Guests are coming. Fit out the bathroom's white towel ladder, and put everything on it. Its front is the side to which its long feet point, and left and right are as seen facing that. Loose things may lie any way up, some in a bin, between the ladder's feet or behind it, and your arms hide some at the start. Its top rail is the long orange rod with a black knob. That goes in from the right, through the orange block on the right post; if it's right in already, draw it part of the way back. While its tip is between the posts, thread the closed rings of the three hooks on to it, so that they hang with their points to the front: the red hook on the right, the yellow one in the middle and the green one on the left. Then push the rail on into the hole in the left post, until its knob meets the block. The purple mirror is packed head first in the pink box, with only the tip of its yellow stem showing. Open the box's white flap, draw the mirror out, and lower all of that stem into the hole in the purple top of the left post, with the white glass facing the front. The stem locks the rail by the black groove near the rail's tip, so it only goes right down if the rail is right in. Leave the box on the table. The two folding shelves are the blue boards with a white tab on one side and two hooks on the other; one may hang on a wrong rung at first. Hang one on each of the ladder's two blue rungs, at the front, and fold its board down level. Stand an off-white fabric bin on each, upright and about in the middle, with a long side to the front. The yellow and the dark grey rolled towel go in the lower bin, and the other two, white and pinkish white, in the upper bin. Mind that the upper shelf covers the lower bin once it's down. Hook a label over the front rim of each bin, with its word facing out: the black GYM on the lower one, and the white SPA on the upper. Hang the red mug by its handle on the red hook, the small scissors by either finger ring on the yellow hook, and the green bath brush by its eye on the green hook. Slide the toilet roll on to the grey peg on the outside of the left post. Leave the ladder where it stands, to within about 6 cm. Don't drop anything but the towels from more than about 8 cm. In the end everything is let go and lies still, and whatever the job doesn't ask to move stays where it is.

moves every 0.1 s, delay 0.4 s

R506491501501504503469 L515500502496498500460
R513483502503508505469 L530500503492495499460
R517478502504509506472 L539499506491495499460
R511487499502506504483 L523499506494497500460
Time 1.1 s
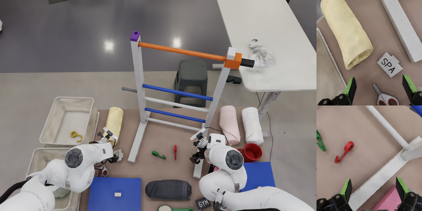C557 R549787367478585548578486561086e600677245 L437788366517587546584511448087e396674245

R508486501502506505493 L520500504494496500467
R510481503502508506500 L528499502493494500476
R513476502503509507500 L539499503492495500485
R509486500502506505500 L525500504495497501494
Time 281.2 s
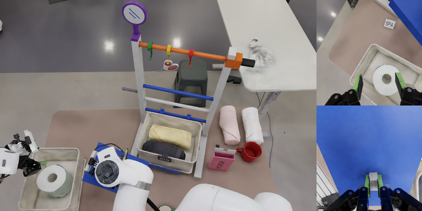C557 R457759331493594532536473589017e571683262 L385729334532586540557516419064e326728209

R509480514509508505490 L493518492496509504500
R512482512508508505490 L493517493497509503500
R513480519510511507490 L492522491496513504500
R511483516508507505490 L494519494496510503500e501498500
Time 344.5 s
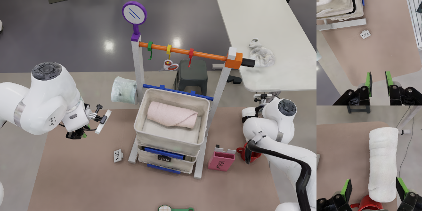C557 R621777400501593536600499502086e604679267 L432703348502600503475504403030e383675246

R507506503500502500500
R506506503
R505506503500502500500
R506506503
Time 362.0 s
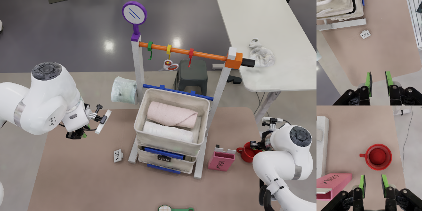C557 R614763358500595531600503491035e609681221 L432703348502600503475504403030e383675246

R510510500501504499500
R508506501501504499500
R507505501501503499500
R506506500501503499500
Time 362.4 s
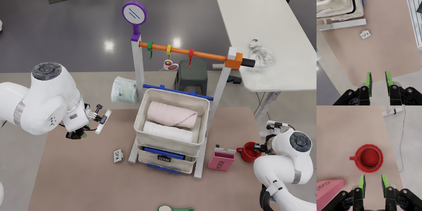C557 R621770357505595532598501481035e607681222 L432703348502600503475504403030e383675246

R506505500501503499500
R506504501501503499500
R506505501
R504503501
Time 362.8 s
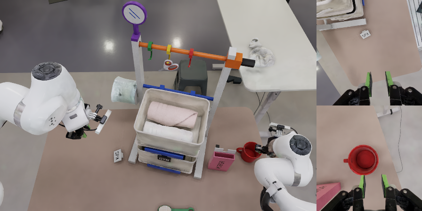C557 R624773357507594533597501476035e606681222 L432703348502600503475504403030e383675246

R502501501
hold
hold
hold
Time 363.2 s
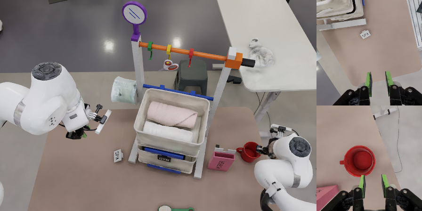C557 R626775357509594533596500473035e605680223 L432703348502600503475504403030e383675246

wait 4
R503512509499499500500
R505524517499497500500
R505522517
R502518512
R501515507500499501500
R501520508
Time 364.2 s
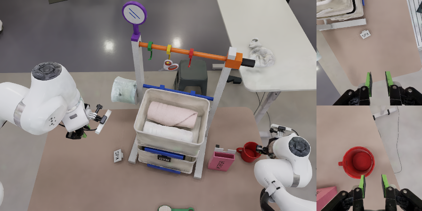C557 R626776357509594533596500474035e605680225 L432703348502600503475504403030e383675246

R501513506
R500507504
R500507503
R500511504
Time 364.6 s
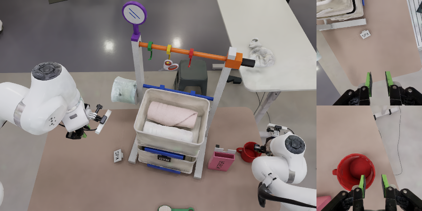C557 R628787363508594532597500476035e606677237 L432703348502600503475504403030e383675246

R500509504
R500504502
R499504502
R500506502
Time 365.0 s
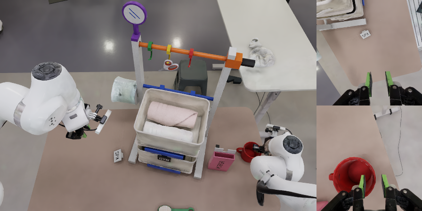C557 R629791365508594532597500476035e607677242 L432703348502600503475504403030e383675246

R500508503
R500506503
R499502502
hold
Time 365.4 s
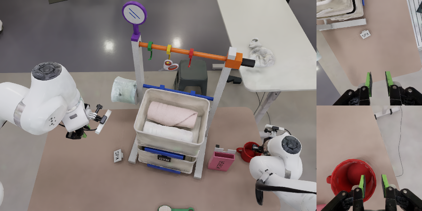C557 R629793366508594532597500476035e607677245 L432703348502600503475504403030e383675246

R500500500501499500464
R499500500500499500464
R499500499500500501467
R499499500500500501478
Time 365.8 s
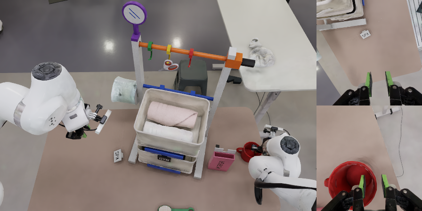C557 R629795367508594533597500476035e607677247 L432703348502600503475504403030e383675246

R500499500500500500488
R500500500500500500490
R500500500500500500490
R500500500500500500490
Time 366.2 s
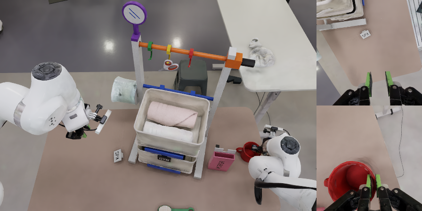C557 R629795367508594533597500477011e607677247 L432703348502600503475504403030e383675246

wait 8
R500490499 L512508496500499501515
R499480499 L524516492500498501515
R499472499 L532521490500498501512
R500484499 L518513495
